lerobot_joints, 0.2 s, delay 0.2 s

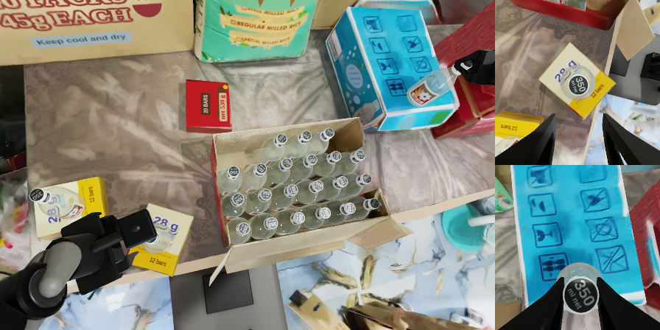R joints -50 48 -21 -46 42 44 -25, 578 -548 330, 64 -6 -77, -9 -100 -1, 27. L joints -53 96 -73 -132 27 20 -39, 302 227 276, 11 -41 -91, -97 -26 0, 40. Camera 275 113 822, 24 -21 -95, -17 -97 17
{"right_j1.pos": -50.5, "right_j2.pos": 48.1, "right_j3.pos": -20.7, "right_j4.pos": -46.2, "right_j5.pos": 41.8, "right_j6.pos": 43.6, "right_j7.pos": -25.4, "right_grip.pos": 30, "left_j1.pos": -53.2, "left_j2.pos": 95.5, "left_j3.pos": -72.6, "left_j4.pos": -132.2, "left_j5.pos": 26.5, "left_j6.pos": 20.1, "left_j7.pos": -39.2, "left_grip.pos": 44}

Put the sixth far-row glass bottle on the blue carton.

{"right_j1.pos": -49.9, "right_j2.pos": 48.5, "right_j3.pos": -21.0, "right_j4.pos": -46.8, "right_j5.pos": 42.6, "right_j6.pos": 43.3, "right_j7.pos": -24.9, "right_grip.pos": 46, "left_j1.pos": -53.2, "left_j2.pos": 95.5, "left_j3.pos": -72.6, "left_j4.pos": -132.2, "left_j5.pos": 26.5, "left_j6.pos": 20.1, "left_j7.pos": -39.2, "left_grip.pos": 46}
